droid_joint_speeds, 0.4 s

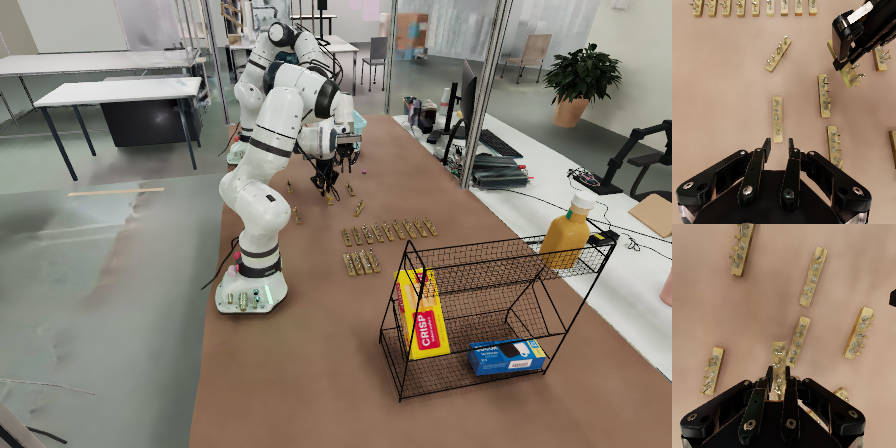R joints 29 27 31 -120 -23 144 -33, 289 -17 69, 1 0 -100, 94 33 1, 22. L joints 13 28 -49 -132 18 159 44, 422 144 85, -1 -29 -96, -100 2 1, 34. Camera 41 -1402 865, 17 81 -57, 98 -21 0

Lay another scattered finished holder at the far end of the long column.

[-0.31, 0.06, -0.14, 0.14, 0.07, -0.04, -0.33, 0.99, 0.00, 0.00, 0.00, 0.00, 0.00, 0.00, 0.00, 0.62]
